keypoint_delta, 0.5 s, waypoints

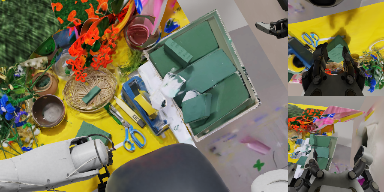R 355 898 416, -48 55 68, 81 -3 59, 121. L -150 1176 21, 1 100 0, -94 1 -35, 42. Camera 1281, 0 98 19, 100 0 0

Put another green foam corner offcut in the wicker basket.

R500500500500500500500500500 L503540506467499489531500513
